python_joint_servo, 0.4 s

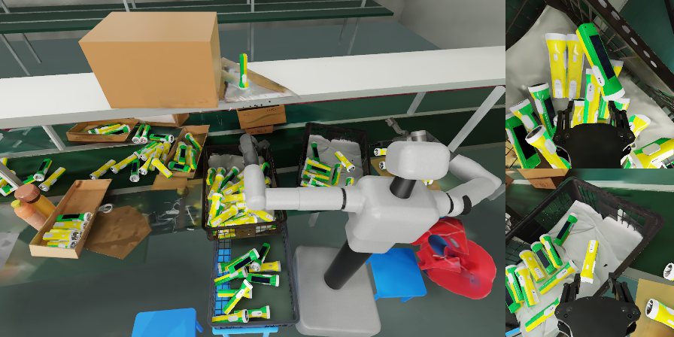R joints 74 57 -71 -99 100 48 -9, 536 -133 219, 52 53 -67, 56 -80 -21, 50. L joints -81 95 84 -86 -23 39 -70, 359 551 143, 23 -10 -97, -62 -79 -7, 61. Camera -573 515 1195, 67 3 -74, 5 -100 1
right.servo_j([1.291, 1.000, -1.242, -1.734, 1.740, 0.837, -0.156])
right.gripper.move(0.050)
left.servo_j([-1.406, 1.659, 1.461, -1.499, -0.407, 0.689, -1.222])
left.gripper.move(0.061)

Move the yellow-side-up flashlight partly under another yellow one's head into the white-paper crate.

right.gripper.move(0.051)
left.servo_j([-1.394, 1.642, 1.459, -1.460, -0.359, 0.660, -1.265])
left.gripper.move(0.062)
